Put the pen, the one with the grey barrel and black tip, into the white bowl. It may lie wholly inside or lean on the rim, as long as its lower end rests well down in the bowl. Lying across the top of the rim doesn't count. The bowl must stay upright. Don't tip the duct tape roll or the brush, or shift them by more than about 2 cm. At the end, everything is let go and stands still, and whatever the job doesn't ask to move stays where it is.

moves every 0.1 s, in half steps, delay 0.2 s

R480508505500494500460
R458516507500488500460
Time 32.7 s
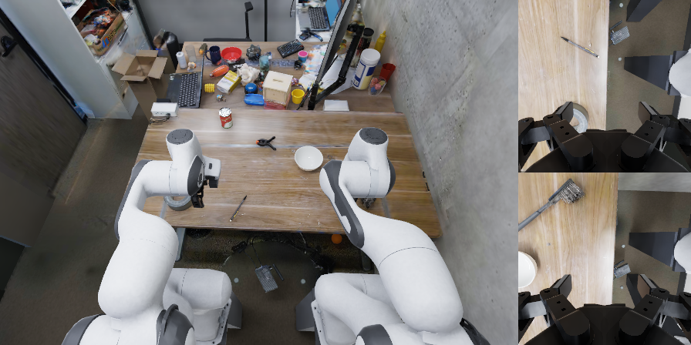C559 R571721362502600501499501400085e567638243 L444725362499600497498497400085e442638246

R438526512500482500460
R435528516500482500460
R435526516500482500469
R435526516500480500477
R434524514499480503486
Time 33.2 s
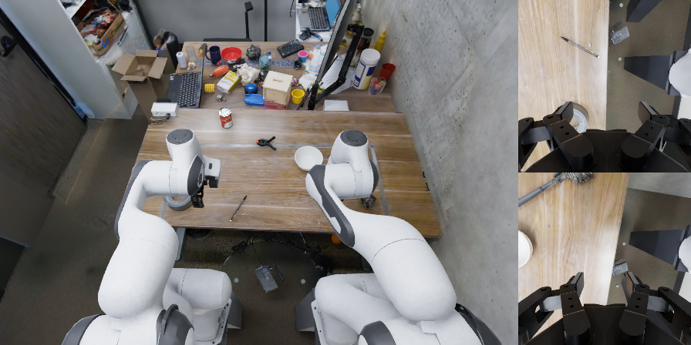C559 R559726364502600501512501401050e568636247 L444725362499600497498497400085e442638246

R435524516499482503495
R435524516500482500500
R434526517500480500500
R434526514498480501500
R435526516498482501500
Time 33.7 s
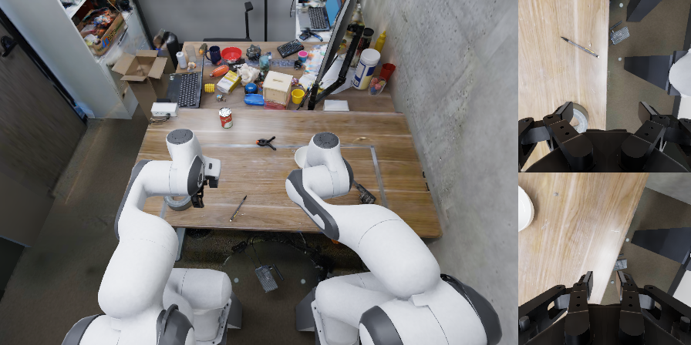C559 R542733368502600501530500405031e568633256 L444725362499600497498497400085e442638246

R435524516500482500500
R433526515501480502500
R434528514500480500500
R435528516500482500500
R435528516500482500500
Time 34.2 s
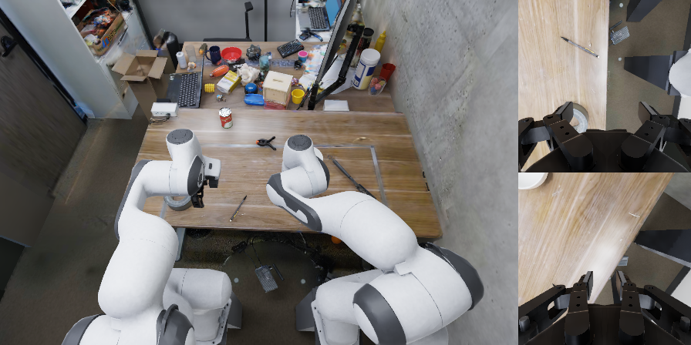C559 R525740371501600501547500412031e566631268 L444725362499600497498497400085e442638246

R437528515500480500500
R439530514498480501500
R435530516498482501500
R438532516500482500500
R437534515502480499500
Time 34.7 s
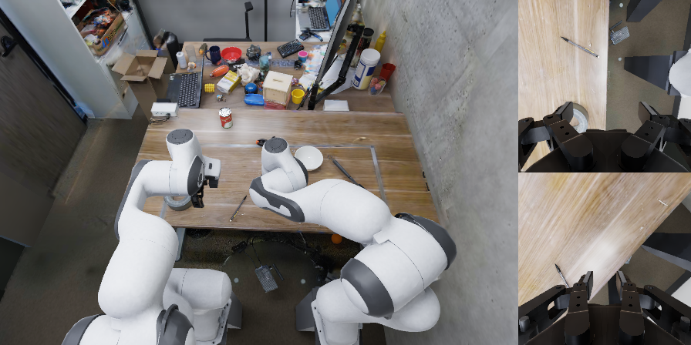C559 R508747374500600500562500422031e561631282 L444725362499600497498497400085e442638246

R438534512500480500500
R442536514500480500500
R443538516500480500500
R442542514500482500500
R443544513498482501500
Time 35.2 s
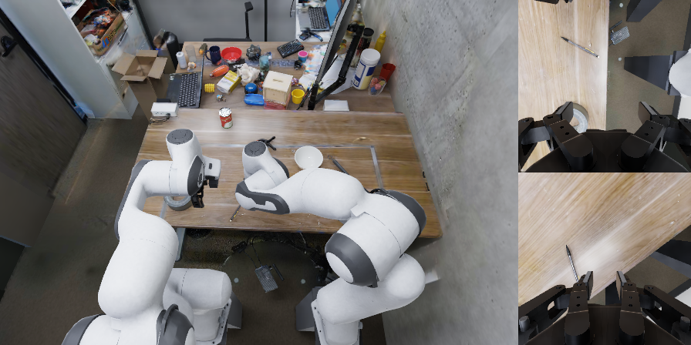C559 R492756377501600500576500435031e555634296 L444725362499600497498497400085e442638246

R448546513500480500500
R450548512500480500500
R453554510500486500500
R458558512500492500500
R466556512
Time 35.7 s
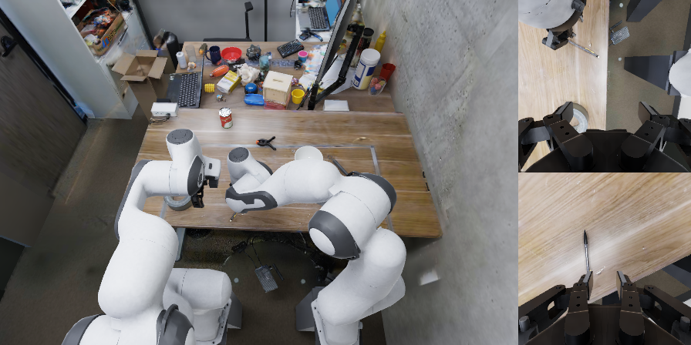C559 R478769379500600500586500449031e548640310 L444725362499600497498497400085e442638246

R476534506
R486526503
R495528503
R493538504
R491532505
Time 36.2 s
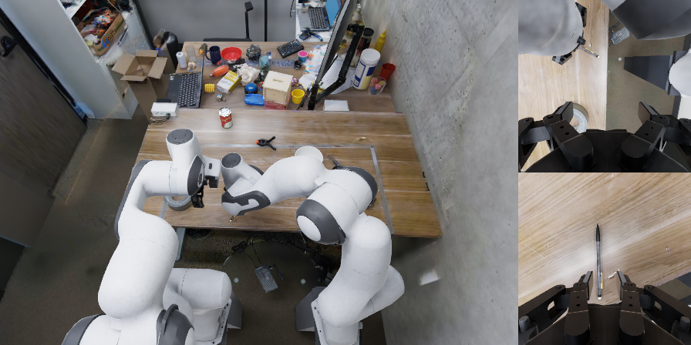C559 R472779381501600500587499451031e543646319 L444725362499600497498497400085e442638246

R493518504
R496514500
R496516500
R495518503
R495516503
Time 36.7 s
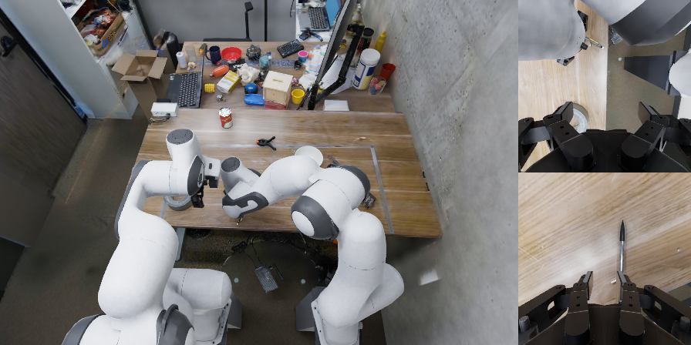C559 R471786381501600500587499451031e541650322 L444725362499600497498497400085e442638246

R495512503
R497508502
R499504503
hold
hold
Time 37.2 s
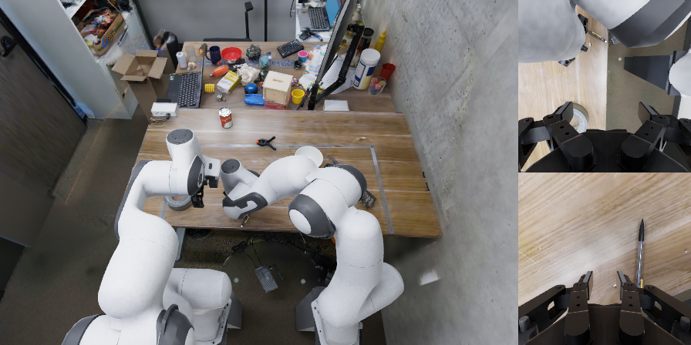C559 R470788381500600500587499451031e540651324 L444725362499600497498497400085e442638246

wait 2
R518502492500498500500
R537502484
R535500485
R526498490
R517498490
R524500489
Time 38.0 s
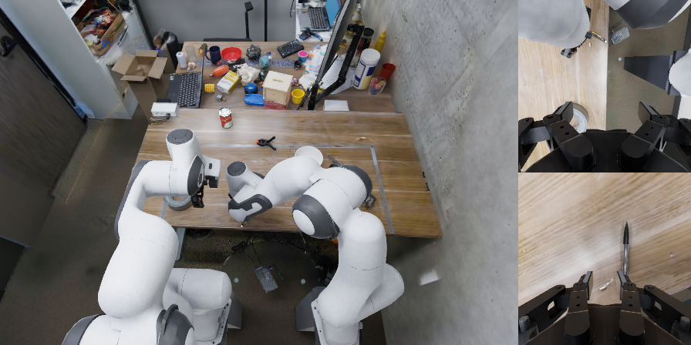C559 R476789379501600500587499452031e542649322 L444725362499600497498497400085e442638246

R520498491
R514498492
R512498493
R514500492
R514500492
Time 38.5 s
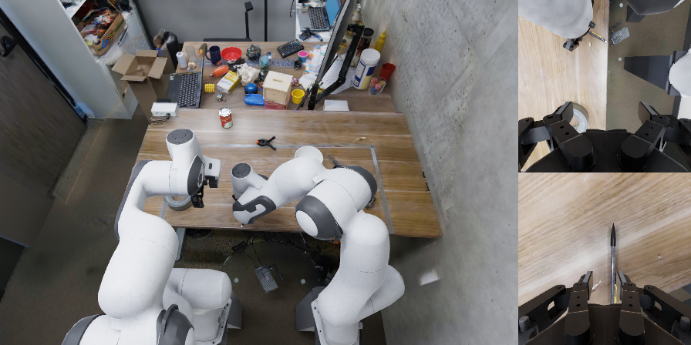C559 R480789378501600500588499452031e544647321 L444725362499600497498497400085e442638246

R509498492
R504496495
R501498497
R502500499
hold
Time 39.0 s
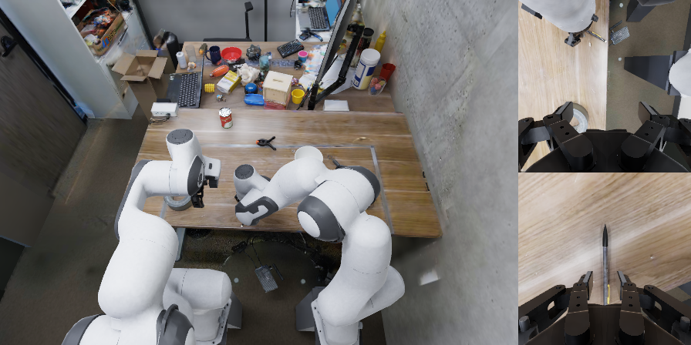C559 R483789376501600500588499452031e545646320 L444725362499600497498497400085e442638246

hold
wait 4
R500504500
R500510500
R500516500
R499516503
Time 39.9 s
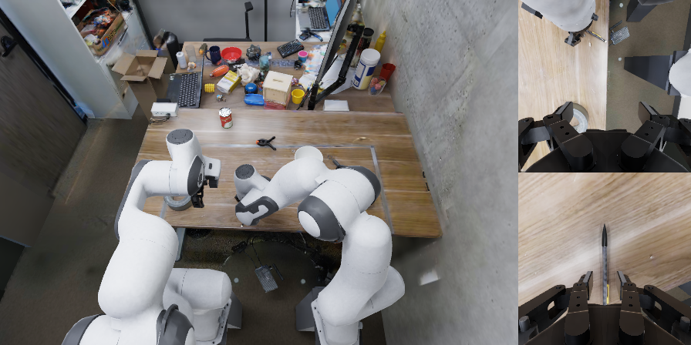C559 R483790376500600500588499452031e545647320 L444725362499600497498497400085e442638246

R499514503
R499514503501500502500
R499514503
R501512502
R501508502
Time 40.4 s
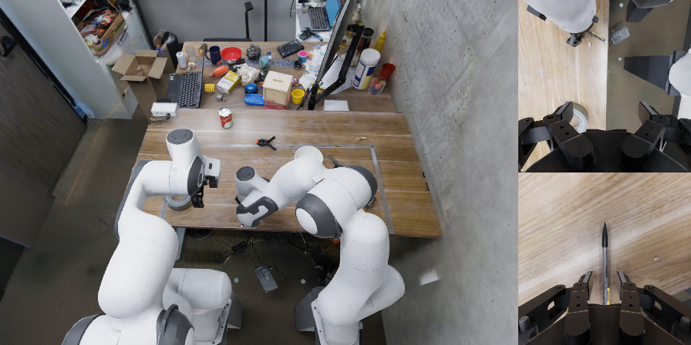C559 R483793376499600499588500452031e544648322 L444725362499600497498497400085e442638246

R499508503
R499510503
R499510503
R499512503
R500500500
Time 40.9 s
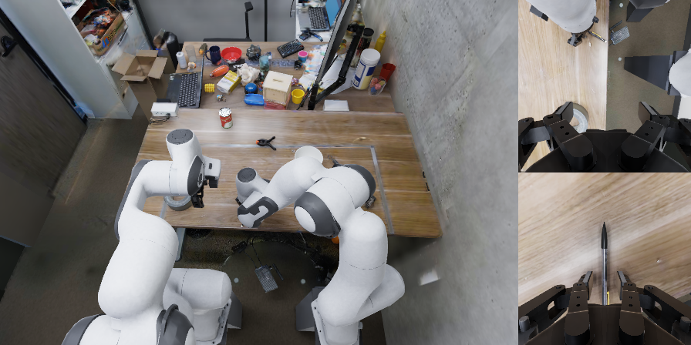C559 R483795376499600499588501452032e543649324 L444725362499600497498497400085e442638246

hold
hold
hold
R500500500500500500469
R500498500500500500469
R498498501500500500472
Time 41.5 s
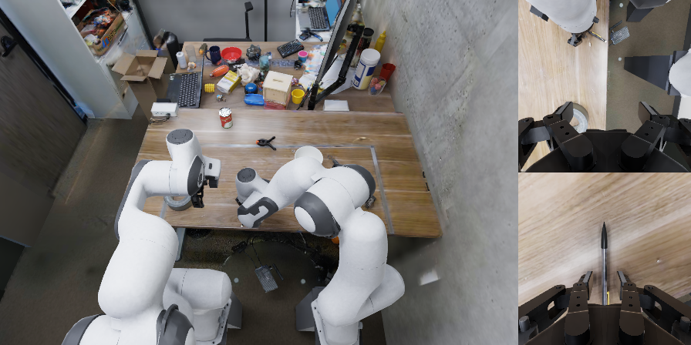C559 R483795376499600500588500452030e543649323 L444725362499600497498497400085e442638246

R498500501500500500481
R500500500500500500490
R500500500500500500493
R500488500500500500493
R500474500500500500493
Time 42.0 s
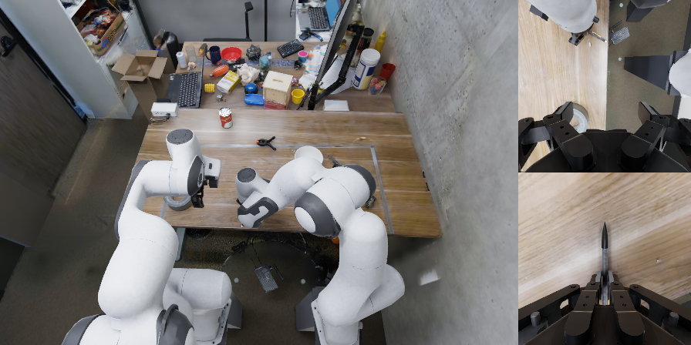C559 R483795376499600500588501452007e544648322 L444725362499600497498497400085e442638246

R502438499
R503412498
R509406500
R513420502
R510462501
R504492500
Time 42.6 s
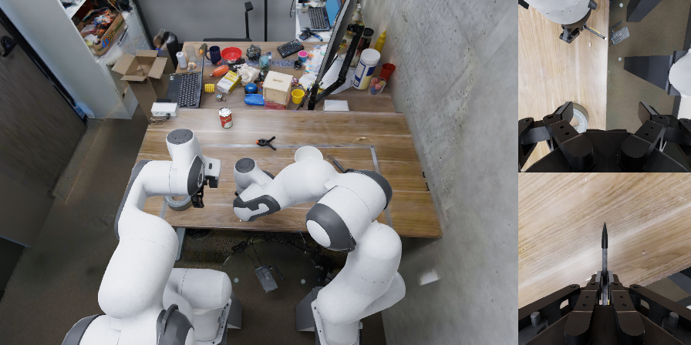C559 R483777377499600500588501452007e548641313 L444725362499600497498497400085e442638246

R500506496
hold
hold
hold
hold
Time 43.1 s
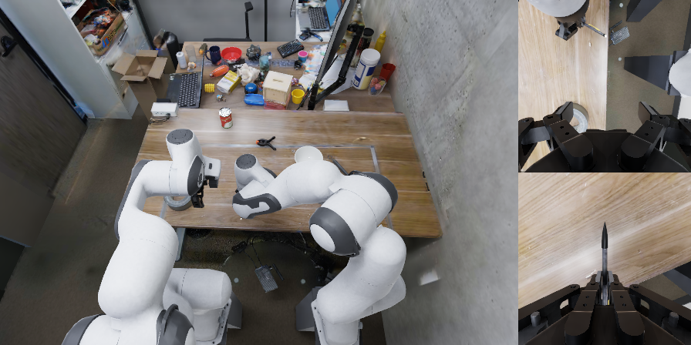C559 R484774377499600500588501452007e550640311 L444725362499600497498497400085e442638246

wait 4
R513490515
R528480530
R542472546503494498493
R544474546508490498493
R543476545512490498493
R547480547512490498493
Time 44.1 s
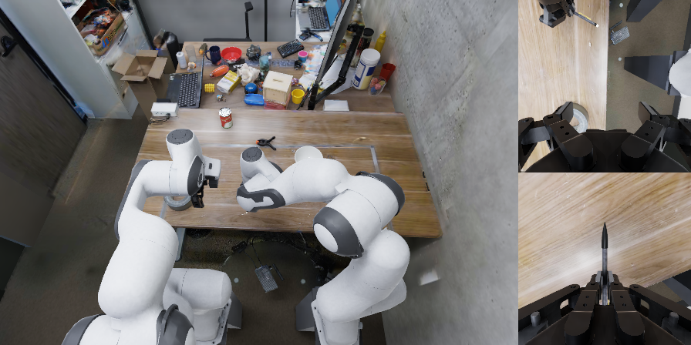C559 R491770384500600502589501454007e552638309 L444725362499600497498497400085e442638246

R548482549512488498493
R546486550510488497493
R546486550511490499493
R546488550512490498493
R547488552512488498493
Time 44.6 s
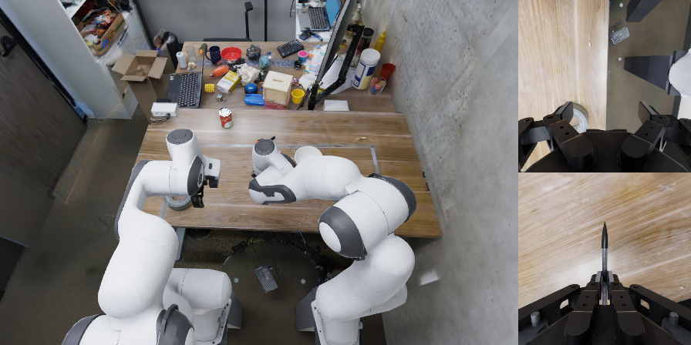C559 R503764396502599512593503463007e556637308 L444725362499600497498497400085e442638246

R548492549511488496493
R547492552511490499493
R546494554511490499493
R546498554511488499493
R546498554511488496493
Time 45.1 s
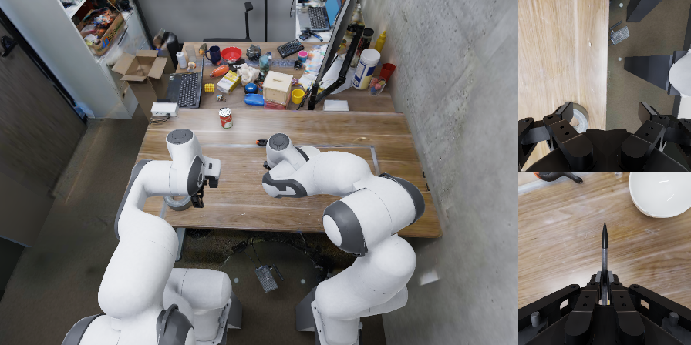C559 R516761409503597523596504473007e559637309 L444725362499600497498497400085e442638246

R545498552511490496493
R545498552512490498493
R546502554512488498493
R549504555512488498493
R546504554511490499493
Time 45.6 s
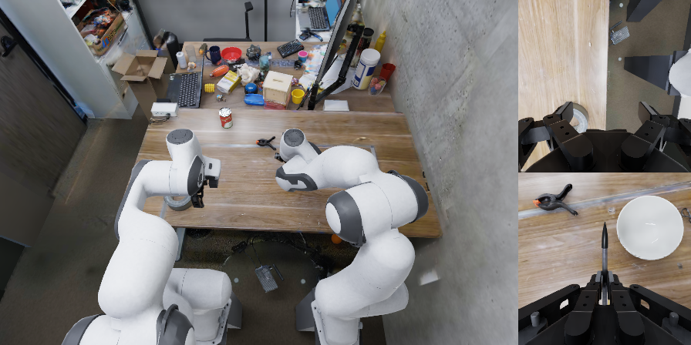C559 R529760423503594534599503483007e562639313 L444725362499600497498497400085e442638246

R546502554511490499493
R548504553511488496493
R546508554511488496493
R545512552512490498493
R542510550511490499493
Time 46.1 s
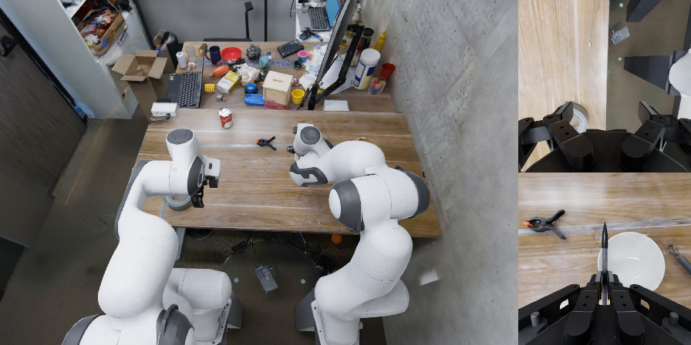C559 R542761436502590543600501493007e566642320 L444725362499600497498497400085e442638246

R528506533506492499493
R519506526503496498493
R515506523
R518510524504498500493
R517510522
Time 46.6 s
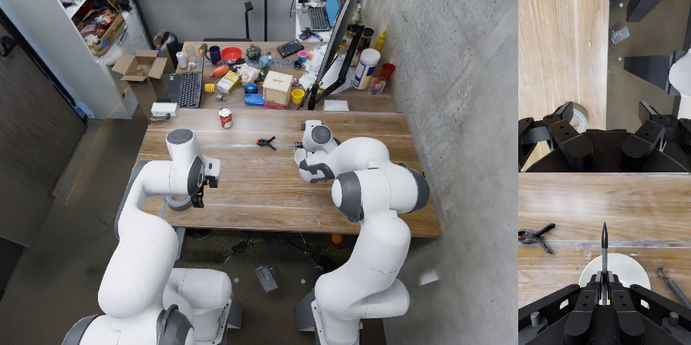C559 R551763445500587549600500499007e569646326 L444725362499600497498497400085e442638246

R512508516
R510504513502498499493
R510504513
R509506511
R510506513502496499493
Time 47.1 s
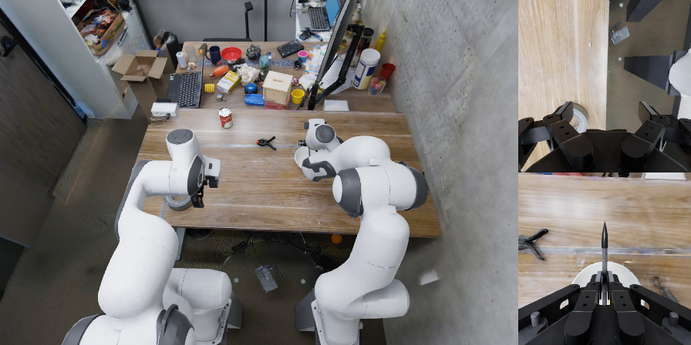C559 R554764450500586551600500500007e571649329 L444725362499600497498497400085e442638246

R507506512
R504504507
R500502504
hold
hold
